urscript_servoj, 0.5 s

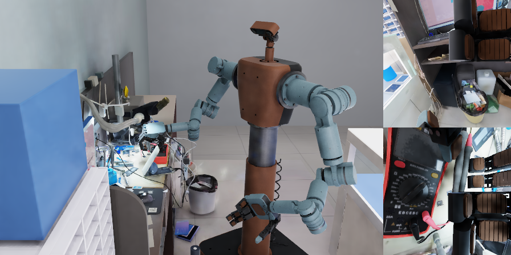R joints 113 -67 20 78 -62 -72 -82, 471 -372 80, 1 -8 -100, -77 63 -6, 25, tips -69 -77 103, -74 -112 112, -52 -123 109, -14 -81 61, 5 -92 53. L joints -81 -73 -124 77 -78 -107 -1, 363 369 -1, 83 32 -46, 32 -94 -9, 147, tips -81 47 121, -118 210 87, -92 222 82, -12 82 61, 8 92 53. Torso joints 190. Base. Camera 1087 1305 852, -44 -83 -34, -89 46 0
servoj([1.9691, -1.1775, 0.3572, 1.3639, -1.0849, -1.2484, -1.4228]) # right
rq_move(212) # right
set_thumb([-0.069, -0.077, 0.103]) # right
set_index([-0.074, -0.112, 0.112]) # right
set_middle([-0.052, -0.123, 0.109]) # right
set_ring([-0.014, -0.081, 0.061]) # right
set_little([0.005, -0.092, 0.053]) # right
servoj([-1.4114, -1.2743, -2.1699, 1.3470, -1.3647, -1.8702, -0.0196]) # left
rq_move(1) # left
set_thumb([-0.081, 0.047, 0.121]) # left
set_index([-0.118, 0.210, 0.087]) # left
set_middle([-0.092, 0.222, 0.082]) # left
set_ring([-0.012, 0.082, 0.061]) # left
set_little([0.008, 0.092, 0.053]) # left
set_torso([0.190])
set_base([0.000, 0.000, 0.0000])

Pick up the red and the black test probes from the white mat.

servoj([2.0947, -1.1120, 0.3348, 1.1233, -1.0637, -0.9493, -1.1825]) # right
rq_move(217) # right
set_thumb([-0.070, -0.077, 0.103]) # right
set_index([-0.075, -0.113, 0.112]) # right
set_middle([-0.052, -0.123, 0.110]) # right
set_ring([-0.014, -0.082, 0.062]) # right
set_base([0.000, 0.000, 0.0010])
